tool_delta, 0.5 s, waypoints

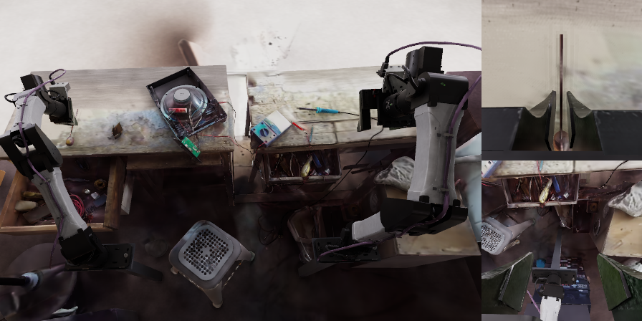R 377 620 441, -2 88 47, 100 0 5, 87. L -686 908 663, -2 88 47, 100 -1 7, 14. Camera 933, 0 88 47, 100 0 0

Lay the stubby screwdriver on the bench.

R500500500 L505498506500501500522
